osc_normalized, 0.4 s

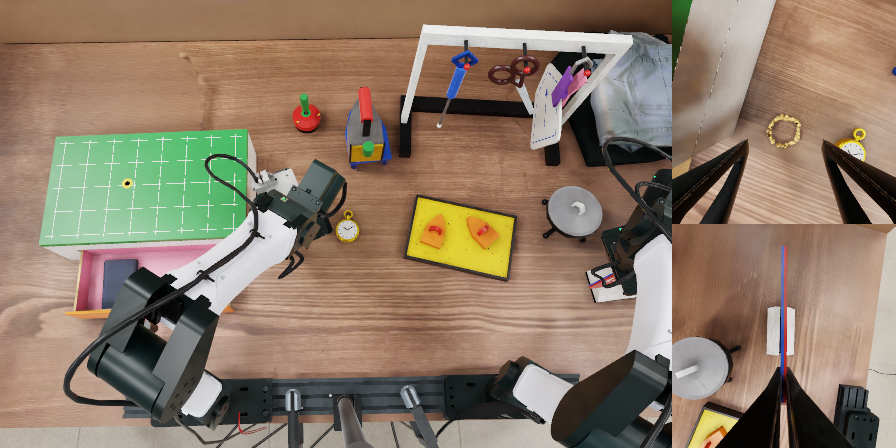R 194 -448 138, -1 -43 -90, -99 -13 8, 5. L 304 112 67, 33 12 -94, 35 -93 0, 75. Camera 25 35 903, 32 0 -95, -2 -100 0

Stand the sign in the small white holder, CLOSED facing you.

[0.025, -0.020, 0.007, -0.009, -0.028, 0.000, 1.00, 0.000, 0.000, 0.000, 0.000, 0.000, 0.000, -0.58]
